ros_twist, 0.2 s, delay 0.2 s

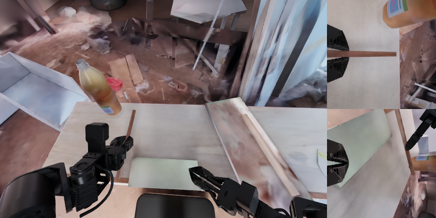R 239 -50 29, 50 72 -47, 82 -57 0, 0. L 345 218 60, 70 -2 -71, -3 -100 0, 13. Camera 170 24 560, 55 8 -83, 7 -100 -6

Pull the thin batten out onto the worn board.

right_twist: {linear: {x: 0.004, y: 0.009, z: 0.047}, angular: {x: 0.00, y: 0.00, z: 0.00}}
right_gripper: {position: 0.000}
left_twist: {linear: {x: 0.000, y: 0.000, z: 0.000}, angular: {x: 0.00, y: 0.00, z: 0.00}}
left_gripper: {position: 0.000}
